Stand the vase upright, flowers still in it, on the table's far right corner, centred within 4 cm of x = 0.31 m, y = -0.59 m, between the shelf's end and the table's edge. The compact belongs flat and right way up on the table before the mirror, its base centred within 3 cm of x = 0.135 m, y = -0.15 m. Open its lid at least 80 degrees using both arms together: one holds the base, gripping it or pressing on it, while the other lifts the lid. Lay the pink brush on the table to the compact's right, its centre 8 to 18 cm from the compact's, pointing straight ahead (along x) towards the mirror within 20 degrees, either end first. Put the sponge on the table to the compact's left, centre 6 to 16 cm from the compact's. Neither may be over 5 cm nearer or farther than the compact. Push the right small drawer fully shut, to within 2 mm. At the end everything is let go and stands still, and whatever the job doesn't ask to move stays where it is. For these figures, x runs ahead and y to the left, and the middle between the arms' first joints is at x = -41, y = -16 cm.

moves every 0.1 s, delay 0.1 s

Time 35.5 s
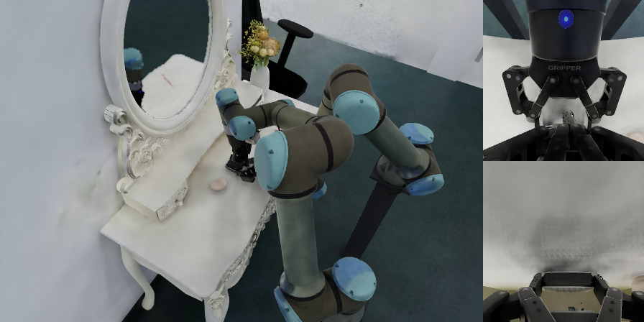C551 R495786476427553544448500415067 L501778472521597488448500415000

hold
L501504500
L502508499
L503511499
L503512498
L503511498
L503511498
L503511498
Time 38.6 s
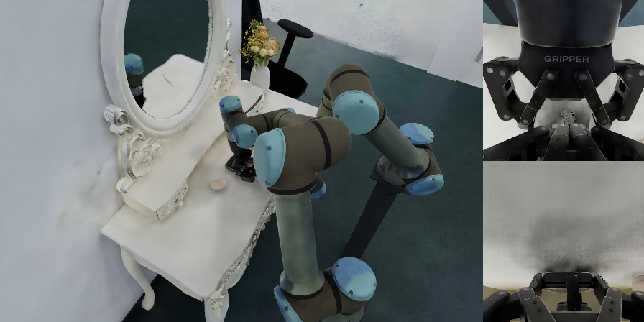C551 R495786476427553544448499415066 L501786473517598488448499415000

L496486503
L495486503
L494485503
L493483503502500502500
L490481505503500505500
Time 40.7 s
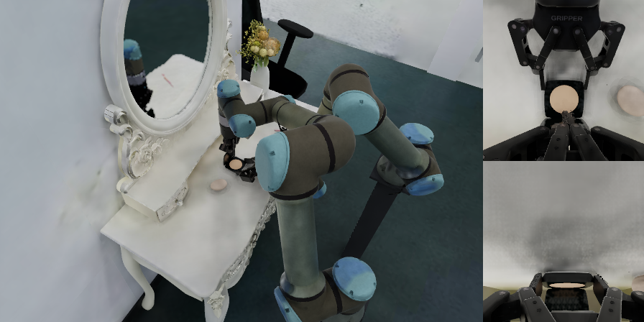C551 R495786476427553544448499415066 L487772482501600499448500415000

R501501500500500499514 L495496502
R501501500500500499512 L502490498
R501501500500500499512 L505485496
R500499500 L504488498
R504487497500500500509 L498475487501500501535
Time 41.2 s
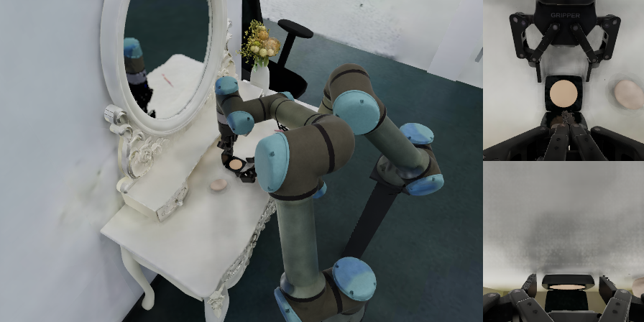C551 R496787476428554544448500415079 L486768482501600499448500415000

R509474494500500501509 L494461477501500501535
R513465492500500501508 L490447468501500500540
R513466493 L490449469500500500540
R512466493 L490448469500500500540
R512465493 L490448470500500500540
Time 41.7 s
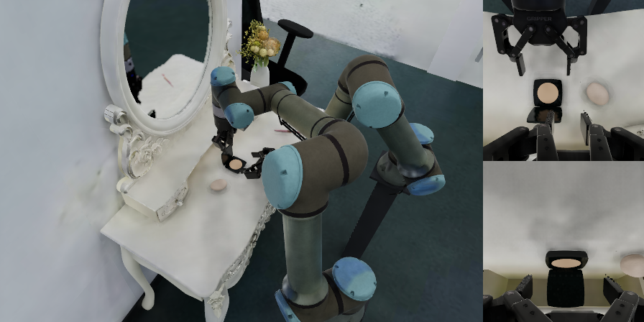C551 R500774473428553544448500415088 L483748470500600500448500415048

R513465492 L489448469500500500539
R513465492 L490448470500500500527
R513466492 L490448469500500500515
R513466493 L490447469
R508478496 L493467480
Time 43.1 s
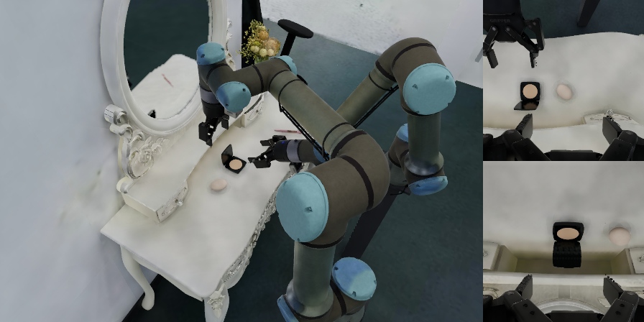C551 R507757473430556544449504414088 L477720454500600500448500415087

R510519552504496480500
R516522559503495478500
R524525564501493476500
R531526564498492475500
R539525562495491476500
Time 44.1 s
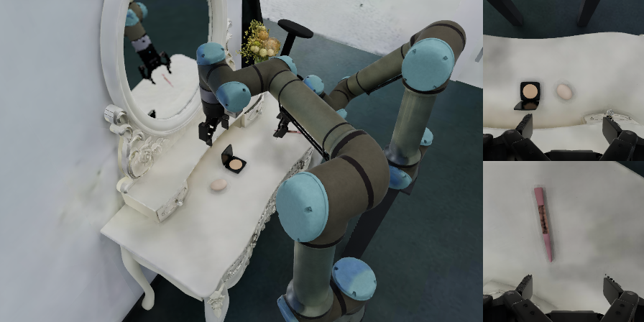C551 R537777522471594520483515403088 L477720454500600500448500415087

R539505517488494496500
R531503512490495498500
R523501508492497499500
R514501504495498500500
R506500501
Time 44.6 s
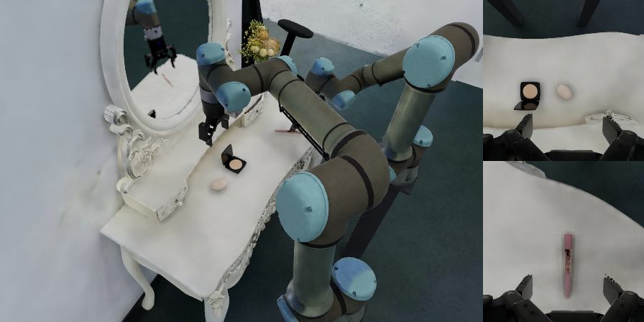C551 R550778527474597503490501400088 L477720454500600500448500415087

hold
hold
hold
hold
R498506500500500500460
R496512499500499500460
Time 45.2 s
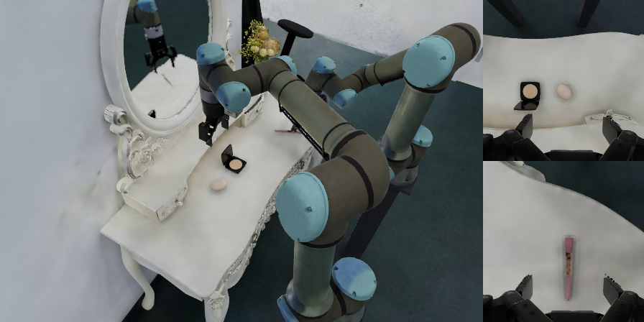C551 R550778527474596503490500400086 L477720454500600500448500415087

R495516499500499500460
R495516499500500500464
R495516499500500499480
R495517499499500499489
R496512499
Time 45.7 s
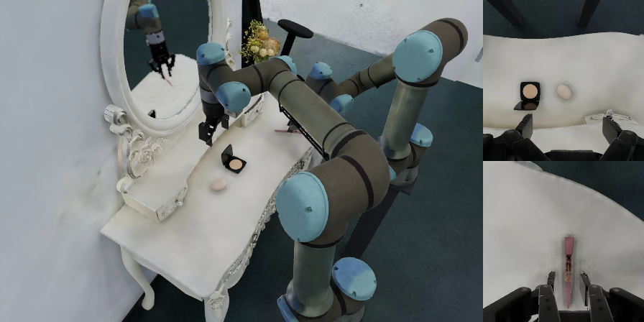C551 R548786527475597502491500400033 L477720454500600500448500415087

R497507501500500501467
R498504500501500500466
R499503500500500500468
R500502500500500500485
R500501500499500500491
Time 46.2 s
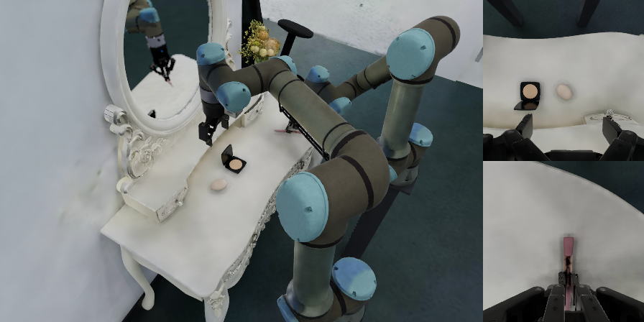C551 R547788527474597502491500400009 L477720454500600500448500415087

R501501500500500500491
R500489499500500500491
R499476499500501500491
R483465491500508500491
R467464483500516500491
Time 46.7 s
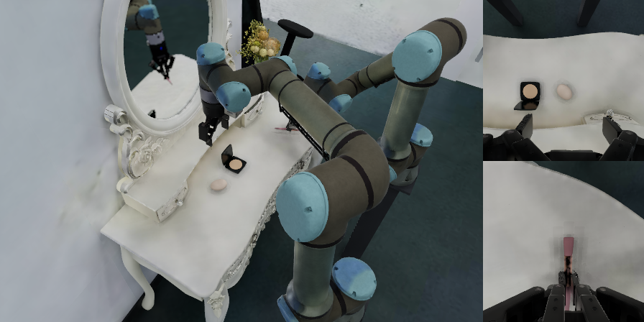C551 R546781526474597503488500401009 L477720454500600500448500415087

R455463475500521500491
R455463475500522500491
R471476484500513500491
R488490494500505500491
hold
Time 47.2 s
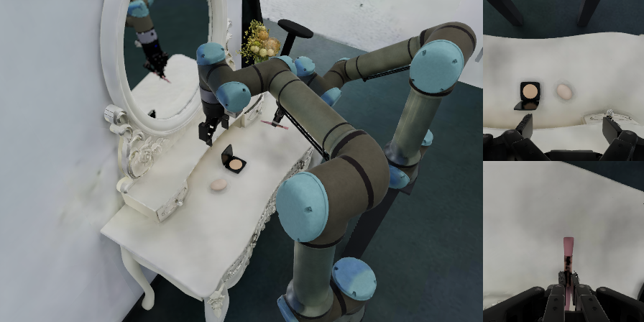C551 R530768517476597509464500407009 L477720454500600500448500415087

hold
R493503498500502500491
R477512491500506500491
R457524481500510500491
R445534471500512500491
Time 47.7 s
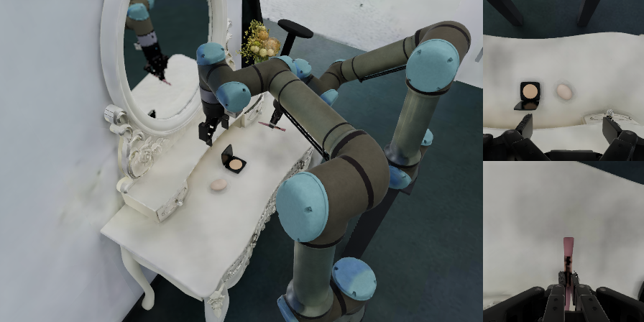C551 R523772514477597510458500409009 L477720454500600500448500415087

R448536468500512500491
R463528474500509500491
R483514487500504500491
R495504497
hold
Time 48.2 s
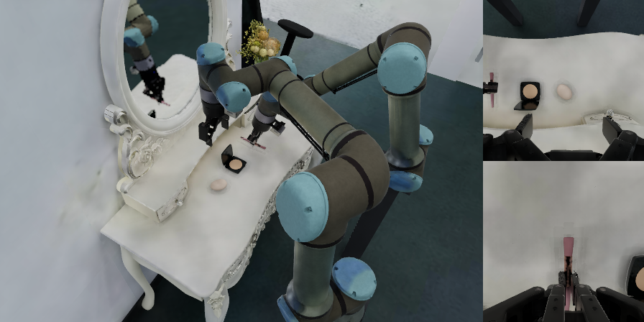C551 R508782505478597513448500415009 L477720454500600500448500415087

hold
hold
R500506500
R500512500
R501517500
R501513499
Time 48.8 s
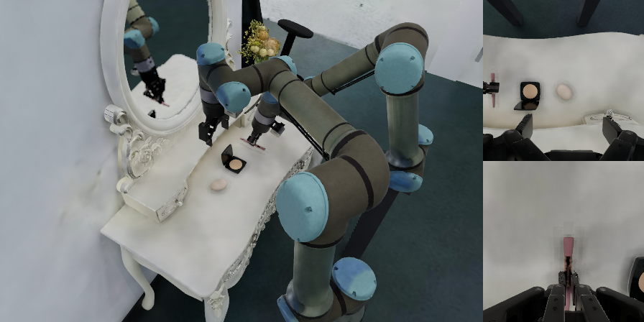C551 R508786505478597513448500414009 L477720454500600500448500415087

R501508499
R501503499500500500519
R501503499500500500519
R501502499500500500519
R501501499500500500508
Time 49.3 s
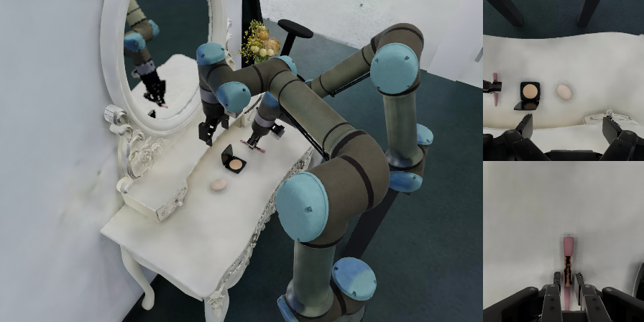C551 R508788505478597513448500414028 L477720454500600500448500415087

R502488500
R502476500
R517465508505500507511
R532463516508500513511
R546462522511500518521
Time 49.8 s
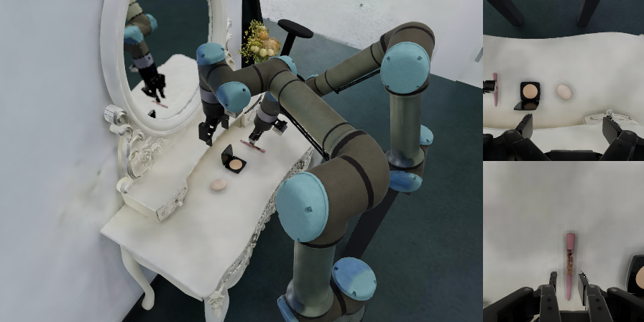C551 R514778508470594518448500414039 L477720454500600500448500415087

R545462522511500518511
R547462522512500519521
R547462522511500519512
R530476514507500512510
R512490505503500504500
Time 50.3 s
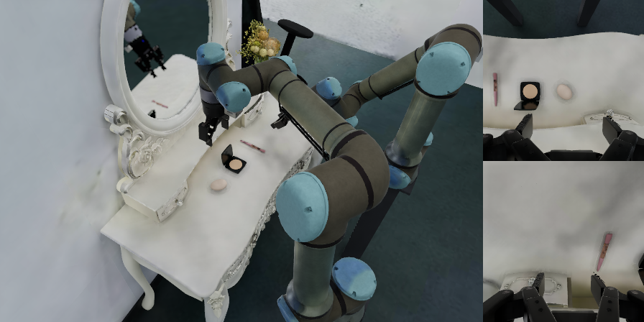C551 R534761517446577533448500414061 L477720454500600500448500415087

hold
hold
hold
hold
R496501504
R487505516500500502500
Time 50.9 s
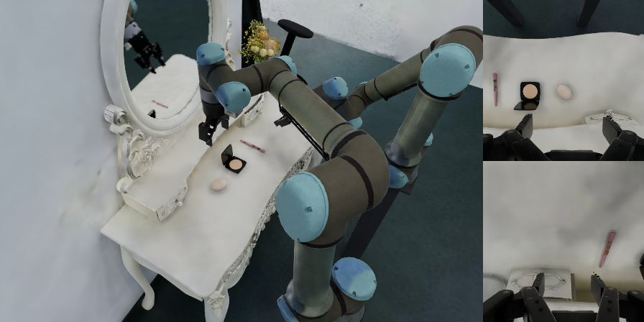C551 R534761517446578533448500414061 L477720454500600500448500415087

R476512532501500503500
R469520546502500504500
R466528553503500504500
R468534555503500504500
R474536551502500504500
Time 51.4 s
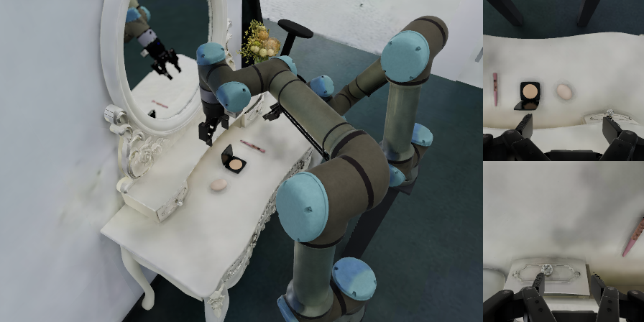C551 R520770537442573535448500414061 L477720454500600500448500415087

R482533542502500503500
R490523527
R496511512
R499503503
hold
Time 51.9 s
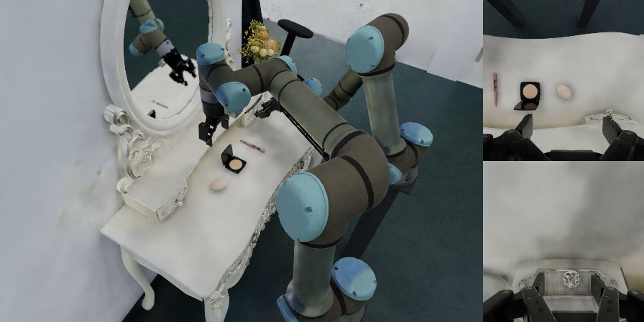C551 R515779549440571536448500414061 L477720454500600500448500415087

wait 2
R500501501
R499501501
R498501502
R497501501
R498501501
R498501501
R498501501
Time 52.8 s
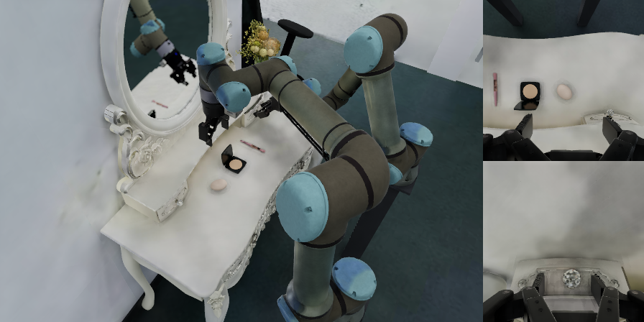C551 R514779549440571537448500414061 L477720454500600500448500415087

R497501501
R498501501
R498500501
R499500501
R498500501
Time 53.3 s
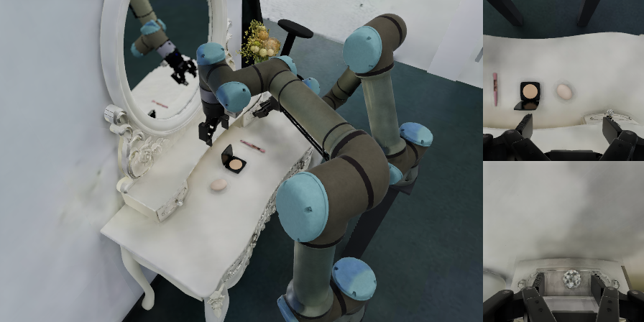C551 R513780550440571536448500414061 L477720454500600500448500415087

R498501501
R497501501
R498501501
R497500501
R498501501
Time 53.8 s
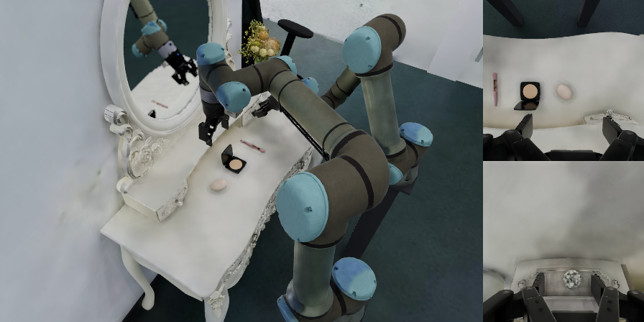C551 R512780551440571537448500414061 L477720454500600500448500415087

R498501501
R498501501
R498500501
R500500500
R500500500
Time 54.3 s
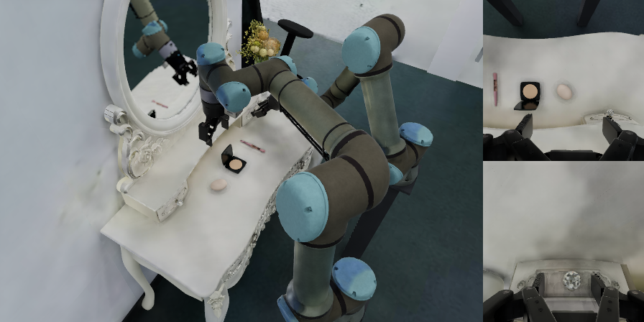C551 R512780551440571536448500414061 L477720454500600500448500415087

hold
R501501499
hold
R508494495
R514487491
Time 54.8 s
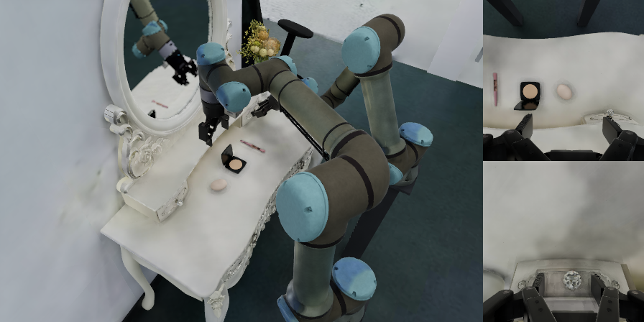C551 R512780550440571536448500414061 L477720454500600500448500415087

R520482488
R520482488
R524477486500500500512
R528470483500500500512
R532463481500500500525
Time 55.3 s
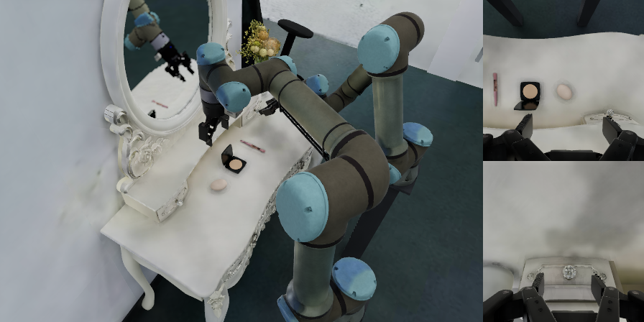C551 R523770544440571536448500414073 L477720454500600500448500415087

R533462480500500500515
R521475487500500500514
R509490494
hold
hold
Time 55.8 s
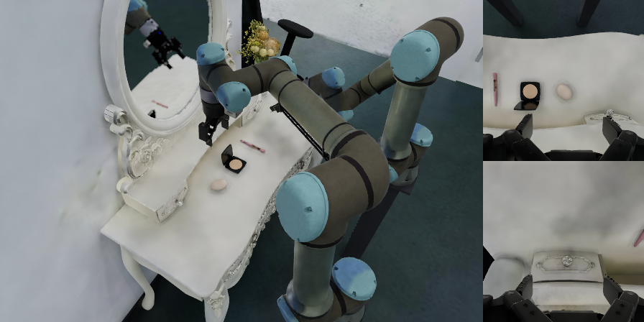C551 R531760539440571537448500414087 L477720454500600500448500415087

hold
hold
hold
hold
hold
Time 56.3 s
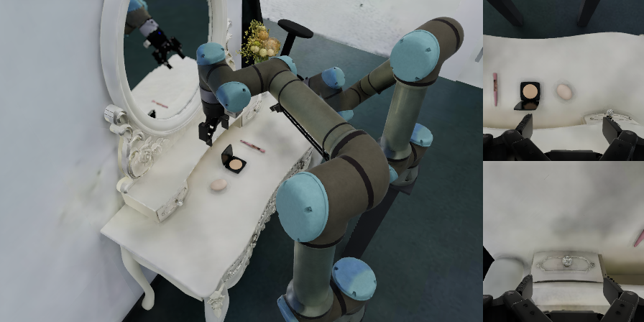C551 R531760539440571537448500414087 L477720454500600500448500415087

hold
hold
hold
hold
hold
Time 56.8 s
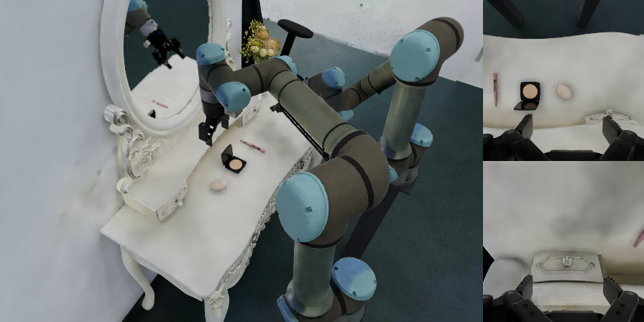C551 R531760539440571536448500414087 L477720454500600500448500415087

done
